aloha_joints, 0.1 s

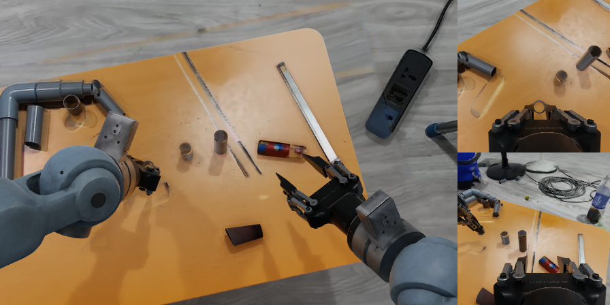R joints -5 30 -85 117 63 6 36, 384 -96 131, 65 45 -61, 57 -82 1, 48. L joints 11 -42 57 -103 -95 33 -42, 416 131 49, 32 -16 -93, -42 -91 1, 19. Camera 130 11 1084, 28 -1 -96, -4 -100 0
[0.200, -0.727, 1.003, -1.799, -1.653, 0.580, -0.739, 0.19, -0.085, 0.521, -1.480, 2.050, 1.097, 0.103, 0.636, 0.46]

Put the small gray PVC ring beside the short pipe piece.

[0.194, -0.761, 1.009, -1.729, -1.632, 0.583, -0.703, 0.00, -0.085, 0.521, -1.480, 2.050, 1.097, 0.103, 0.636, 0.47]
